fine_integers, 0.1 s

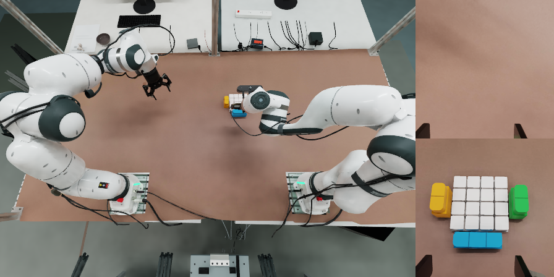R 434 -157 161, 42 -1 -91, -1 -100 0, 89. L 498 308 200, -29 -20 -94, 56 -83 0, 89. Camera -46 36 1054, 31 2 -95, -1 -100 -2
43354,-15699,16147,30656,-115,6701,8940,49836,30844,20045,28606,8787,-5110,8940

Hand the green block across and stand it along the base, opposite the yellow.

done
